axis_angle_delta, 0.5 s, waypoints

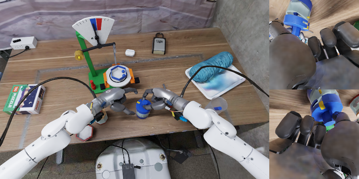R 415 -91 97, -3 65 -76, -98 14 16, 22, tips -43 -149 234, -42 -182 236, -14 -136 142, 7 -136 145, 23 -142 130. L 416 -36 104, -15 -65 -75, 97 -23 0, 92, tips -48 114 231, -50 222 232, -12 139 144, 10 141 147, 28 145 133. Camera 98 -4 788, 50 -7 -86, -13 -99 0

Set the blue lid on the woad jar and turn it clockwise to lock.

right position: -0.9 0.6 -0.3; rotation: -0.74 -0.68 -0.02 2.9; gripper: 0.0; thumb: 0.0 0.0 0.0; index: 0.0 0.1 0.0; middle: 0.0 0.0 0.0; little: 0.0 0.0 0.0
left position: 0.0 0.0 0.0; gripper: 9.4; thumb: 0.0 0.0 0.0; index: 0.0 -0.1 0.0; ring: 0.0 0.0 0.0
